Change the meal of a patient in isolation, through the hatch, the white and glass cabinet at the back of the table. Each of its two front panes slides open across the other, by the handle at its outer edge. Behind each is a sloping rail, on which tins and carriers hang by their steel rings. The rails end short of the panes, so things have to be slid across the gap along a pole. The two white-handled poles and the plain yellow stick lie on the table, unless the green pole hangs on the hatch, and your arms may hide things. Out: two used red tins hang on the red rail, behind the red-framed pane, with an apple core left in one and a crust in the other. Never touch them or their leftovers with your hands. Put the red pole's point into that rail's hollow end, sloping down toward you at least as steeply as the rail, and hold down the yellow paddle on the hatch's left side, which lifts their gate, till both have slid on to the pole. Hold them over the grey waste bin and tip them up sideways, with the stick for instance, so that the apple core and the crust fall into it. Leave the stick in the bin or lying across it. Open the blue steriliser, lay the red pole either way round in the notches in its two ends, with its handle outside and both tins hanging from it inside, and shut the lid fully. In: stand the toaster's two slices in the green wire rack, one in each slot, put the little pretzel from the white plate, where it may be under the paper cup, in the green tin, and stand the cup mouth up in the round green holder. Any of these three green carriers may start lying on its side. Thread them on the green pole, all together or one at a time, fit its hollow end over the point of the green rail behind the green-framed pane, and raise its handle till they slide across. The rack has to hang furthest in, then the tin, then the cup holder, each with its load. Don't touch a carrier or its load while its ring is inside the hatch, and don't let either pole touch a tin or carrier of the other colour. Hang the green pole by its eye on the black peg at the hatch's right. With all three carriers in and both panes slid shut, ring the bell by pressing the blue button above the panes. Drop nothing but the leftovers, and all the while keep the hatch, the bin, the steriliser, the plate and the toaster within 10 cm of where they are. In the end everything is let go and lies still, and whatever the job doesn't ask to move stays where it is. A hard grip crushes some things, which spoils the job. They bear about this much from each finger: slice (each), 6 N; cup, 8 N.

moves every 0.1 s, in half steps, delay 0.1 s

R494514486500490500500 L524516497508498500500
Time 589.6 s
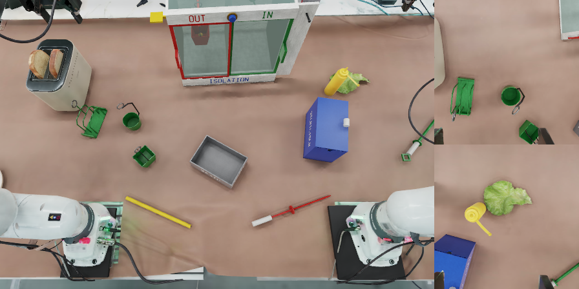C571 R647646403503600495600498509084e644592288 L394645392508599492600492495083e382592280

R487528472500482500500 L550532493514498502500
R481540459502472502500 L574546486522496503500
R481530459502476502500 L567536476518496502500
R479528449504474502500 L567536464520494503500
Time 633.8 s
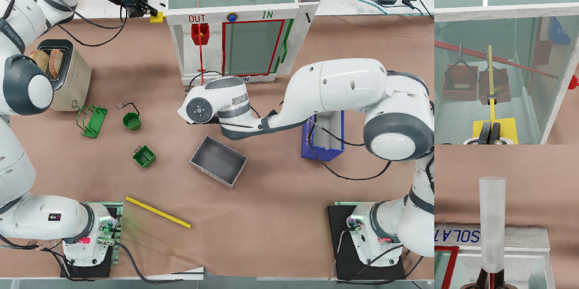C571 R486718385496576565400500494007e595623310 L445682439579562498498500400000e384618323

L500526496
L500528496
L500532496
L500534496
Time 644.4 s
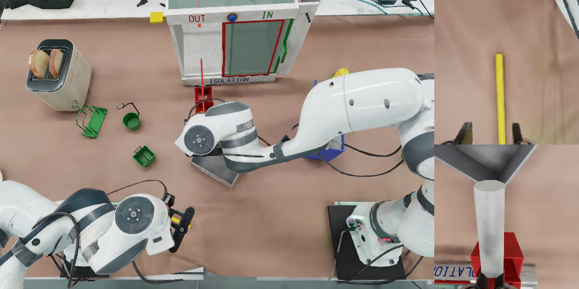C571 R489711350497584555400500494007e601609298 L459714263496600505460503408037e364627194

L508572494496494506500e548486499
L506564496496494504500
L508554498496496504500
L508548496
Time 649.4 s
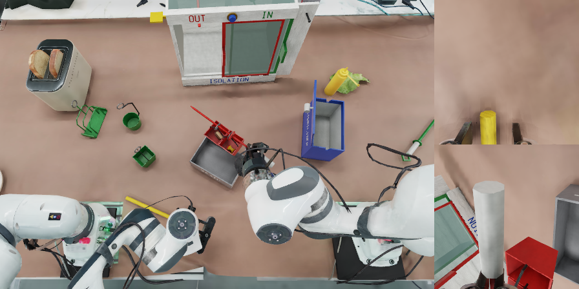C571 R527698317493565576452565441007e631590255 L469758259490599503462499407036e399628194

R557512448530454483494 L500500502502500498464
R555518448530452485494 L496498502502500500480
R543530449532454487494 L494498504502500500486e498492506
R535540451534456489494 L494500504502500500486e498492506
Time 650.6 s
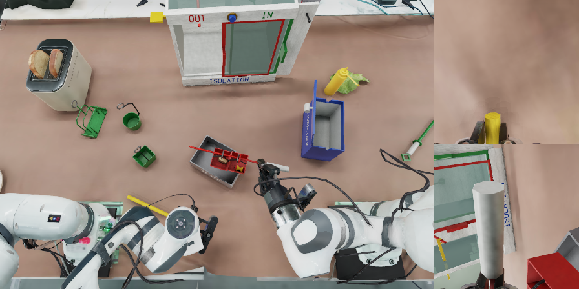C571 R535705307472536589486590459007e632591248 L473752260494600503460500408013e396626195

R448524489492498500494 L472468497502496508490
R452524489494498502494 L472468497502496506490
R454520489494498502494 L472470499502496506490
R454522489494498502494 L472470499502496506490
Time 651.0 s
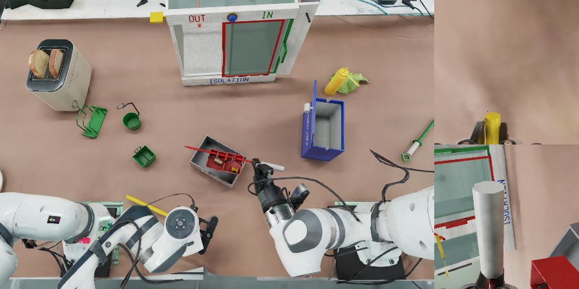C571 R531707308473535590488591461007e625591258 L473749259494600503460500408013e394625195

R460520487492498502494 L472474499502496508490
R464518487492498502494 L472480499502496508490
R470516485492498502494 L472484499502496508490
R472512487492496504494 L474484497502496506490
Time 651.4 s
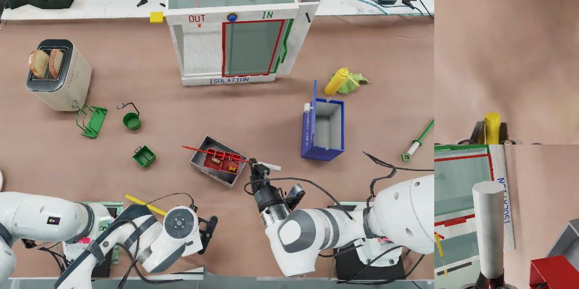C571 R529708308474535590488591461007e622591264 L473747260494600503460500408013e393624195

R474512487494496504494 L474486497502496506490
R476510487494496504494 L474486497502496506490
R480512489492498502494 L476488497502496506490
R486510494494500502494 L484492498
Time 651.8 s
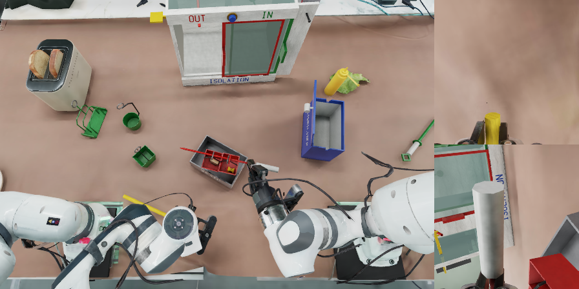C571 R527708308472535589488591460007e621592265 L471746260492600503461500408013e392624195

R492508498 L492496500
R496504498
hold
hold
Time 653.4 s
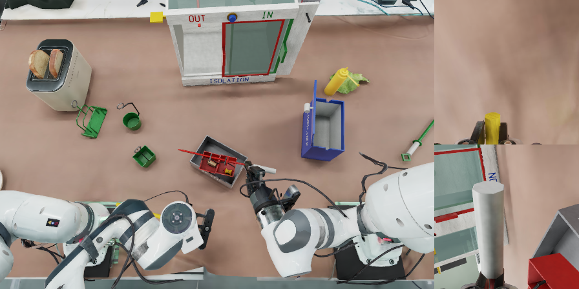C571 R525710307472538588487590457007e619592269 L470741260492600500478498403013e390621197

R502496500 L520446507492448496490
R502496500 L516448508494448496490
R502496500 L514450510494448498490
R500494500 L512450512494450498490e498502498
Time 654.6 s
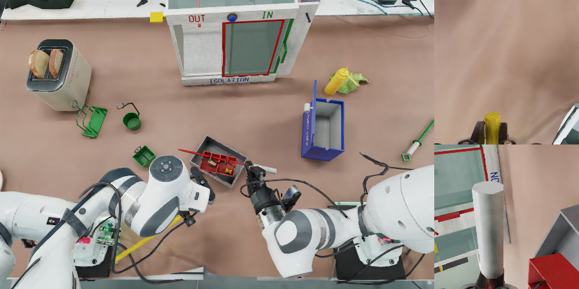C571 R525709307472537589487590458007e619592268 L474721267500598480557484420013e392616202

L497464528496450508490
L495468528496450510490e516512494
L495470528494450510490e520510495
L493472528494450510490
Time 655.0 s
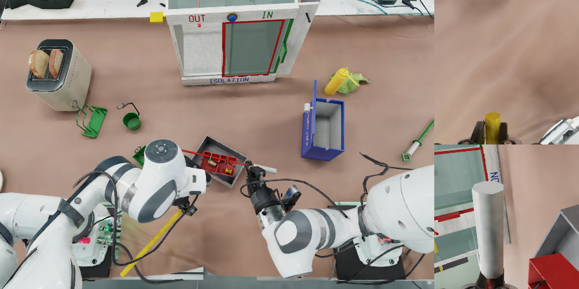C571 R525709307472537589487590458007e619592268 L473717271502597475578483439013e395616203

L493472528492450510490
L491476528492450512490
L489476528492452514490
L489480528494452514490
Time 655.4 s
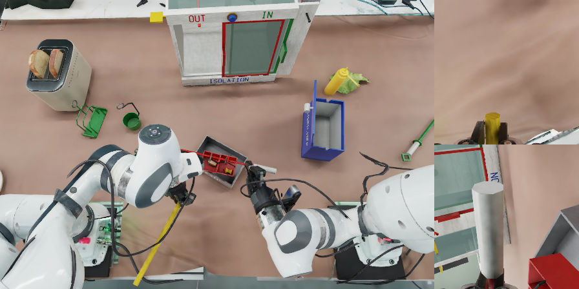C571 R525709307472537589487590458007e619592268 L470714275503595470592486464013e399615205

L489482528492452514490
L487484526492452516490
L485486528492452516490
L483488528492454518490
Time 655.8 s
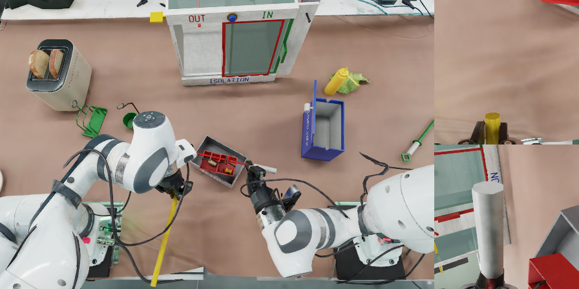C571 R525709307472537589487590458007e619592268 L468712279503594467599492487013e403615206

L483488528492454518490e529496519
L483490526490454518490e529494523
L483492524490454518490
L483494524487454520490
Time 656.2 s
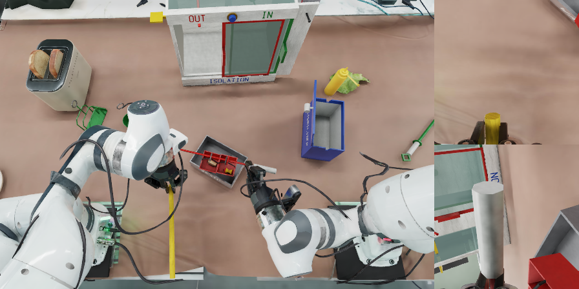C571 R525709307472537589487590458007e619592268 L463712285503593463599503516013e408615209

L481496523485454520490
L481500521485454520490
L483502522485454520490
L481506519485456522490
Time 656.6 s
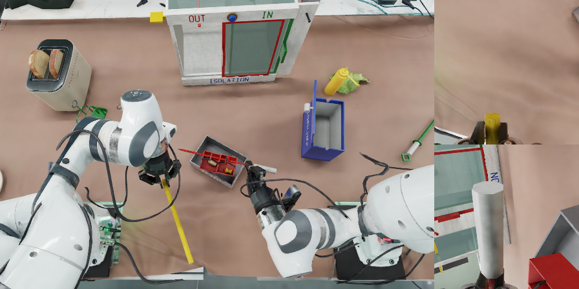C571 R525709307472537589487590458007e619592268 L458712289503591459590515540013e413614212

L481510519485458524490
L480512517485458526490
L479512519485458526490
L479512519485458526490
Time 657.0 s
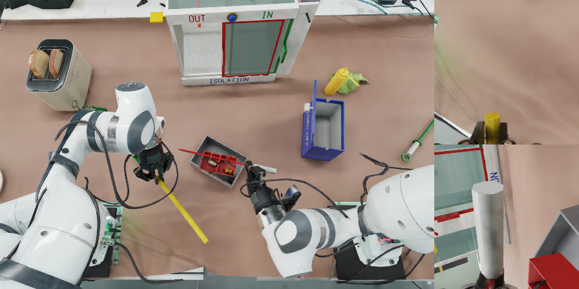C571 R525709307472537588487590458007e619592268 L453713292503589454577527557013e417613216

L477512519487458526490e529486549
L478514517487458526490e527486549
L476516515487460526490
L476518513485460528490
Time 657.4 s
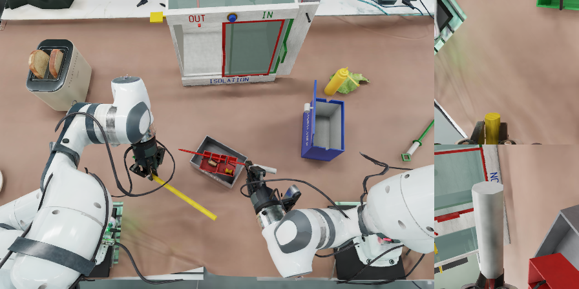C571 R525709307472537588487590458007e619592268 L446715297501586450554542573013e423613223

L472518513485460528490
L488522512485460528490
L504526510487462528490
L528524503491474520490
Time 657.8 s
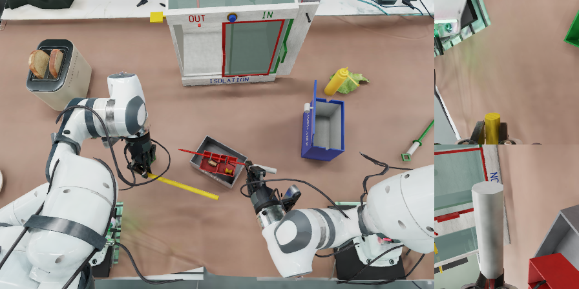C571 R525709307472537588487590458007e619592268 L441718299500583445529553580013e427612229

L544520497494488510490
L554514493
L556512494
L556510494498498494490
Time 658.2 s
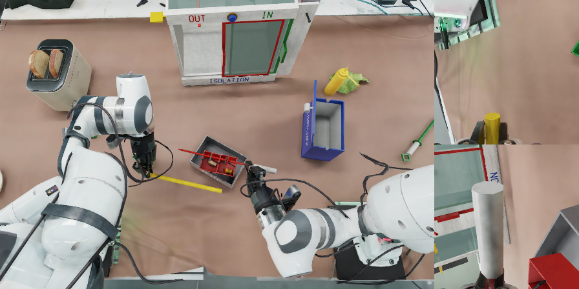C571 R525709307472537588487590458007e619592268 L442721299497582443518557580013e430613233

L554512495498496492490
L552512497498496492490
L550512497498496492490
L550512497498496492490
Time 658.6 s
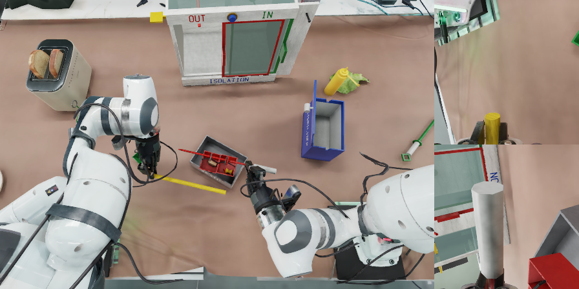C571 R525709307472537588487590458007e619592268 L445721299496582442517557580013e430613233

L546512497498496492490
L540510497498498490490
L536508499500498490490
L534508499500498490490
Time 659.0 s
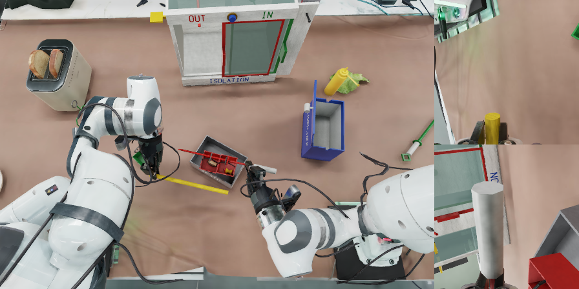C571 R525709307472537588487590458007e619592268 L447722299496581442517558580013e431613233

L534508499500496490490
L532508499500496490490
L526508499500498492490
L516506500
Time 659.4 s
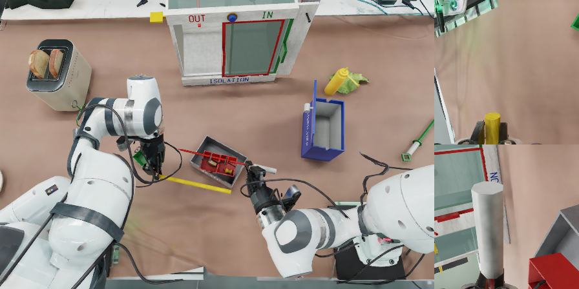C571 R525709307472537588487590458007e619592268 L450722298499581442518557580013e431613233

L508504500
hold
hold
hold
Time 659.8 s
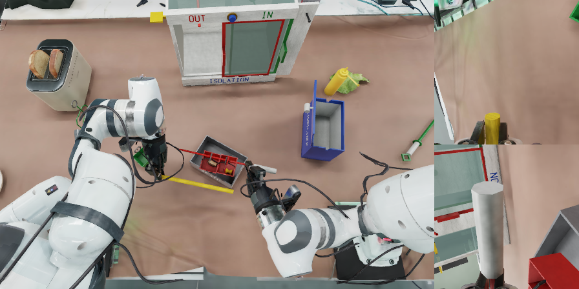C571 R525709307472537588487590458007e619592268 L451723298500581442518557580013e431613234

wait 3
R500504500500496500494 L500516510500498500490
R500510500500492504494 L501530520500496498490
R500508500502494504494 L505542538
R502504504504494502494 L509544552
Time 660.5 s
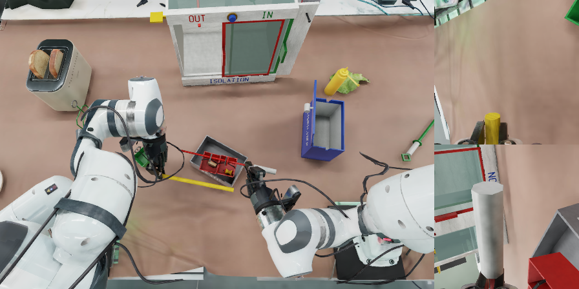C571 R525710306472538588487589457007e619592268 L451725299501582442517557581013e432613235

R500502504504494502494 L510534560
R498502504504494502494 L514526562
R498502504504494502494 L516518564
R498502502504494502494 L516518564
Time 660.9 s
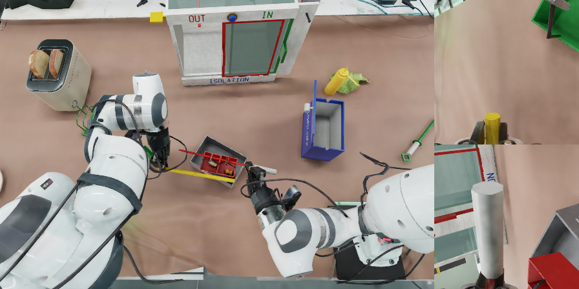C571 R526710306472538588487589457007e619592268 L453732309502582442516557581013e438615246

R498506502504494502494 L512516566
R498508502502494502494 L510514570
R498514500 L504512574
R498520500 L498510578
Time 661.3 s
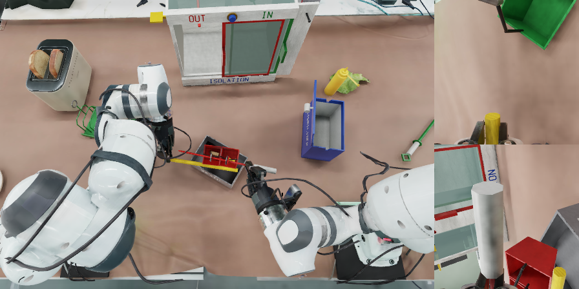C571 R526711307469537588487590458007e619592268 L456734318505581442516557581013e441616256

R498530498 L490508578500506504490
R498538498 L486508578500508506490
R498550496 L480508567498508508490
R496558494 L474508561498508510490
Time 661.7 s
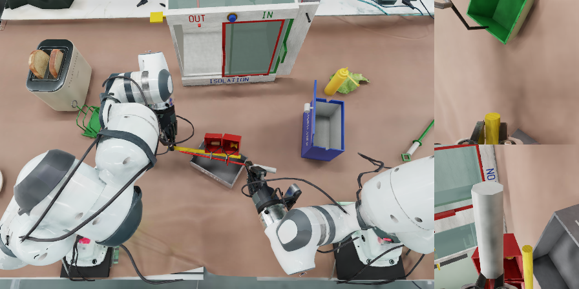C571 R526713308468536588486590458007e616594272 L459734330508582443517555581013e442618266

R496564492 L473508549498510512490
R494566492 L471506539498510512490
R492560494 L473498529498510512490
R490552494 L473492521498510512490
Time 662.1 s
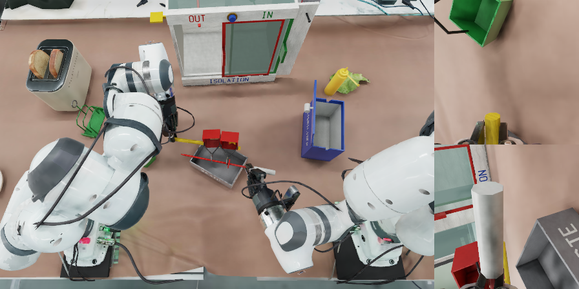C571 R527721307468536587487590458007e609598281 L459734338509582443517555582013e444621272

R490544496 L474486513496510512490
R490536496 L472482507496510512490
R492528498 L472476503496510512490
R492520498 L470470499496508512490
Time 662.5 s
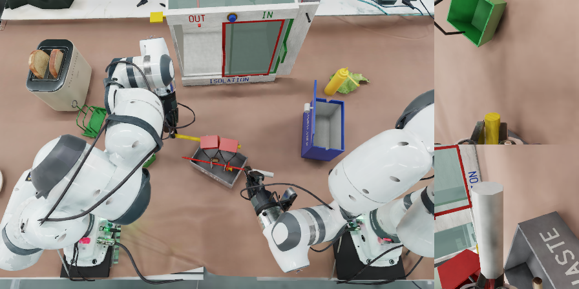C571 R526728307468537587487589457007e604602286 L459732341508582443518555582013e444622274

R494512500 L470474497498508512490
R494506500 L470480495498506512490
R494502500 L472488491498506512490
R494500500 L472492487496506512490
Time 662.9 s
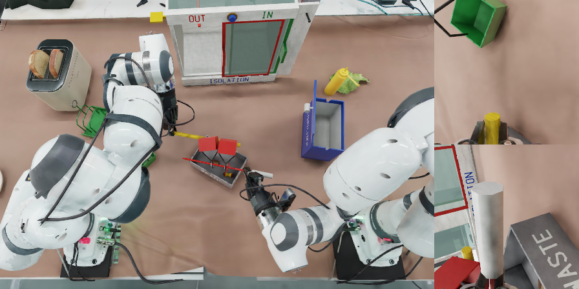C571 R526730307468538587487589457007e602604288 L459730342508582443518555581013e444621274

R494500500 L472492487496506512490
R496500500 L472492487496506512490
R496492502 L476510491498506510490
R498486502 L484528494500504508490
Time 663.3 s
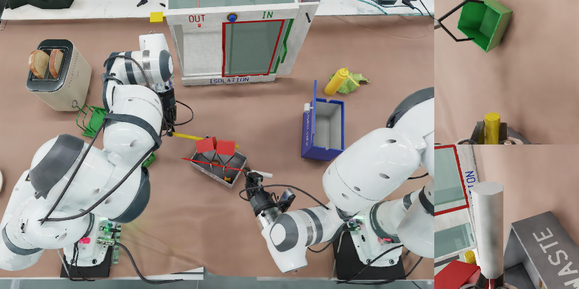C571 R526730307468537587487589457007e601604288 L457729341505581441518557580013e444621274

R500468502 L486542488502504506490
R502454502 L487548480
R504432502 L487542466
R510412506 L485534454
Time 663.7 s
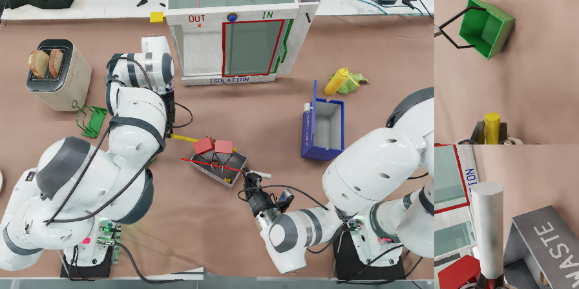C571 R524729306467537587486589457007e601604288 L455731340502581441517558580013e446623274

R516406508502502494494 L484526438
R520406511504502494494 L482520425504500494490
R524420509506502494494 L480512415504498492490
R528434505504500494494 L483506407504498492490
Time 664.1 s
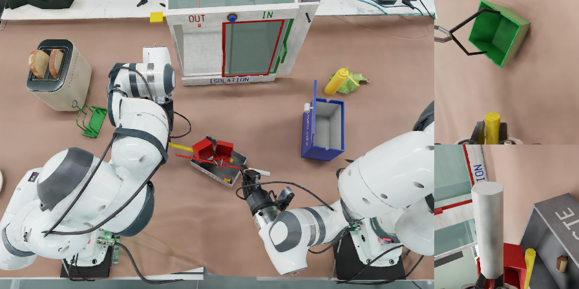C571 R522718306467537587485589456007e610598281 L452734331498580440516559579013e446623267

R530454503504500494494 L487500404504496490490
R530464503502500494494 L489494400502494488490
R528472505504502494494 L491488402502494486490
R526478503502502494494 L493488408502492486490
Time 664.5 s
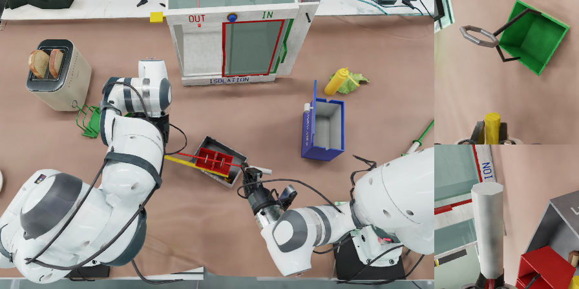C571 R522713306467537587485589457007e615594274 L448732318496581441517559579013e444620254

R524482503502502494494 L494490418502492488490
R524484503502502494494 L500500444502492490490
R524482505502502494494 L501498456500490492490
R524482505502502494494 L503498466500490492490
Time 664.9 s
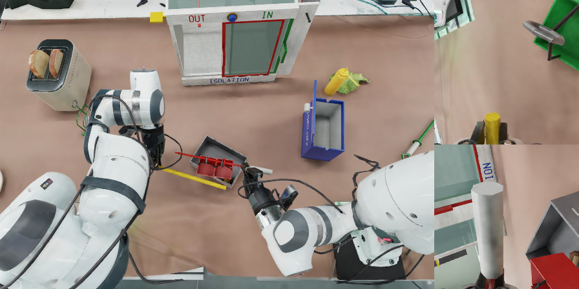C571 R523713306467537587485589456007e616594273 L446728308497581442519558579013e439616243

R518478504504502496494 L503494468500490492490
R510472508506500498494 L505492466500490494490
R502472508508500502494 L505494466498490494490
R498476508506500502494 L505496466498490494490
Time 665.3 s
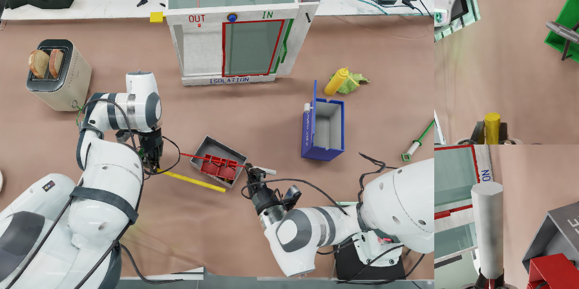C571 R526713306469539587488589456007e618593270 L446726305498582443520557580013e436615239

R496484506 L503498470498490496490
R496494502 L503498470498490496490
L503498472498492496490
R498506498 L503502478498492496490
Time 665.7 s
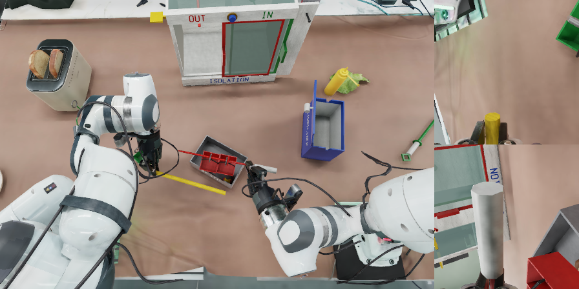C571 R526710307468536588487590459007e620592267 L446724302499582443519556580013e434615236

R498506498 L502506482498492496490
R498506498 L500508486498492498490
R498506498 L500510488498492498490
R498506498 L502510490498492498490
